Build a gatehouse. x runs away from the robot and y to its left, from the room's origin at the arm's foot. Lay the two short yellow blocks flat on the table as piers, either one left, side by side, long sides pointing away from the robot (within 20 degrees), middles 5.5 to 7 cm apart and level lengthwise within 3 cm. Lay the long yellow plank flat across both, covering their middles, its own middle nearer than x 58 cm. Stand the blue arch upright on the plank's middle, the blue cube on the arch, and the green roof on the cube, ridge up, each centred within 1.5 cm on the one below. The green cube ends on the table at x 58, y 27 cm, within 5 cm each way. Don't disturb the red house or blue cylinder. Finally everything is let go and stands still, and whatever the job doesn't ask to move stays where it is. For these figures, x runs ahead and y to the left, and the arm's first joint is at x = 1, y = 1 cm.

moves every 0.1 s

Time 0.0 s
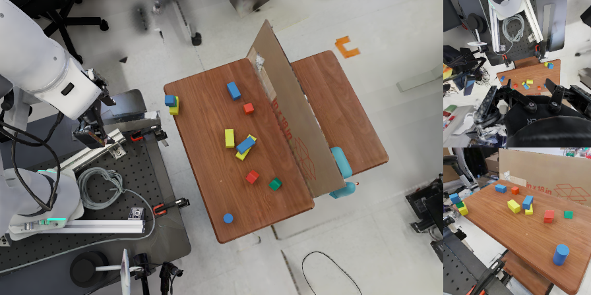C575 R442660308517598492492510599088e322593262

R502500506501490502500
R504500512501480504500
R508516527502471505500
R513531540502467506500
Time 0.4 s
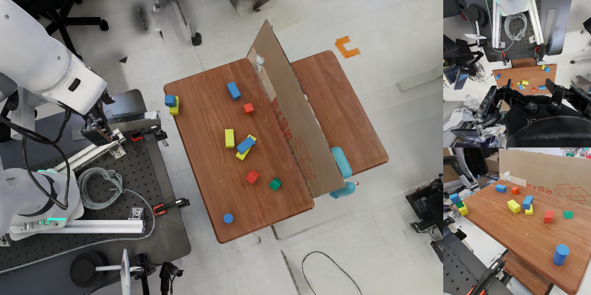C575 R443662311517598495475510596088e326591260

R516548549502465508475
R516560553501465509475
R517567554500464510478
R517569553500464509488
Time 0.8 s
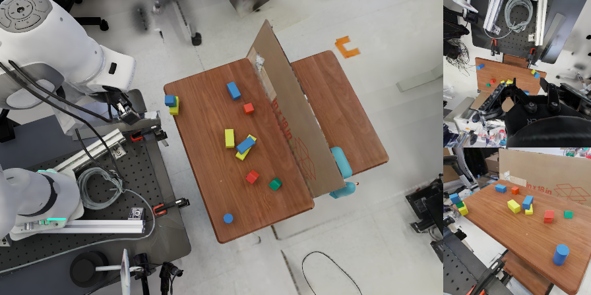C575 R447678325512599500443507582064e343580261

R518570553499465509500
R518569552499465509500
R519568552498465509500
R521569553498465509500
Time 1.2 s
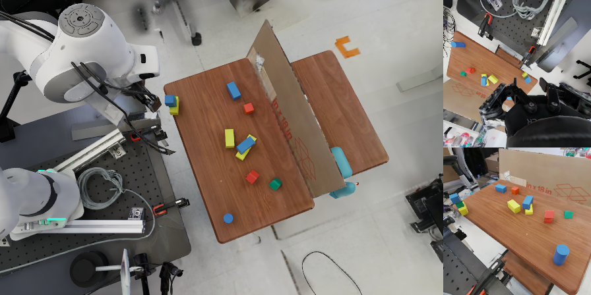C575 R450696336506600501421504561063e365572271

R522571552498465507500
R523573551499465504500
R522573547499464502500
R521572543499464501500
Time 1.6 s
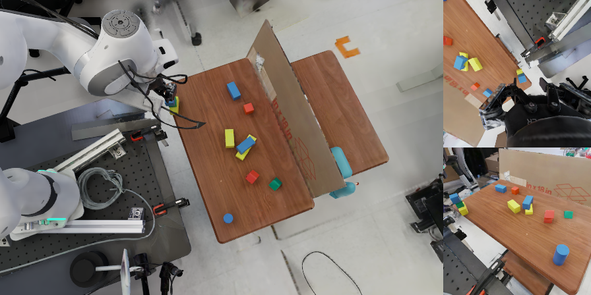C575 R454718350500600500403500526063e391574289

R517559533499468501500
R514538524500478500500
R511519516501487500500
R509504510501493499500
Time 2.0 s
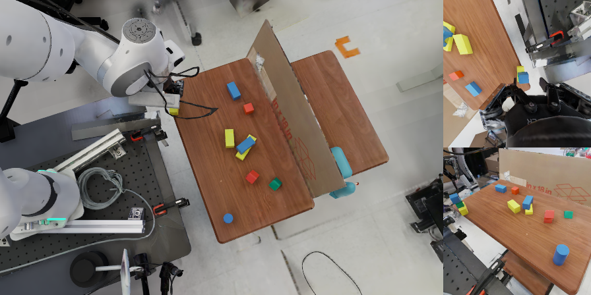C575 R456732356498600499400498506063e405580298

R508497507501496498500
R506495505501497498500
R505496504
R504496503
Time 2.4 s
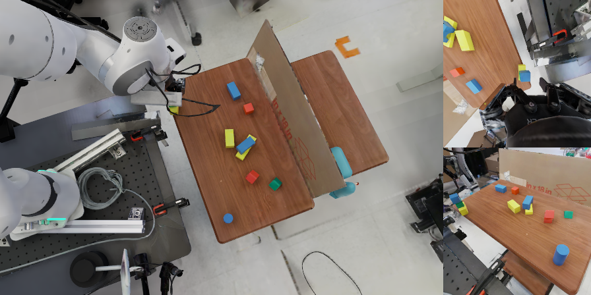C575 R457731357499600500400499504063e405580299

R503497502
R501498501
hold
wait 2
R499512498499499503500
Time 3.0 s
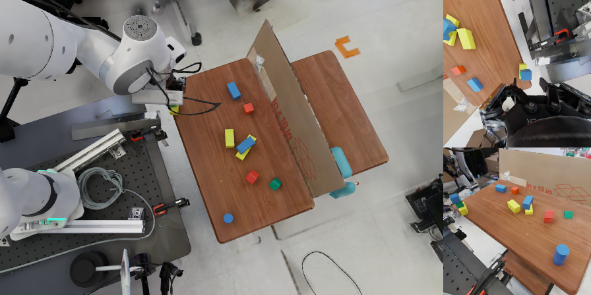C575 R458731357500600500400500502063e405580299

R499524496499497506500
R499530496499498506500
R501534498500499505500
R502528501501500504500
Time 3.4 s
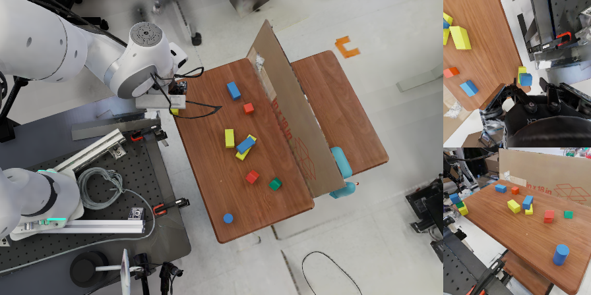C575 R458737355497600499400497499063e409583301

R502522503
R502514504
R501508504
R501505503
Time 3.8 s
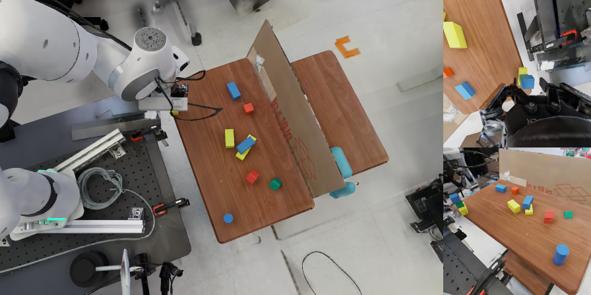C575 R458740356496600499400496499063e412585302

R501504503
R501505502501502501460
R501505502500502501460
R500505501500502501460
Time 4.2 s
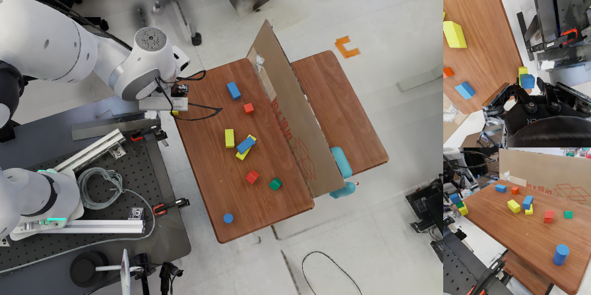C575 R458740356496600499400496499045e412585302

R500504501500501501460
R500503501500501501460
R500501500500500500469
R501494499500500500470
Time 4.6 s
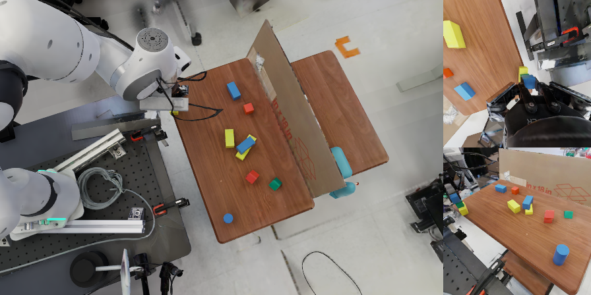C575 R458741356495600500400495500030e413585303

R502487497500500500470
R515479488500500498490
R527471478500500495490
R540481466499499495490
